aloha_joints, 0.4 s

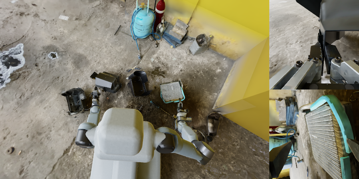R joints -84 34 -2 74 148 10 -35, 387 -493 126, 92 -5 -38, -38 -11 -92, 90. L joints 71 -76 -33 -59 -10 -24 -4, 502 401 91, 95 20 -24, 17 -98 -11, 5. Camera 12 -43 1502, 32 1 -95, 6 -100 1
[1.244, -1.322, -0.568, -1.033, -0.179, -0.424, -0.064, 0.05, -1.472, 0.594, -0.027, 1.297, 2.579, 0.171, -0.609, 0.89]

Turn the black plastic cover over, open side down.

[1.174, -1.318, -0.497, -0.784, -0.219, -0.590, -0.065, 0.00, -1.472, 0.594, -0.027, 1.297, 2.579, 0.171, -0.609, 0.89]
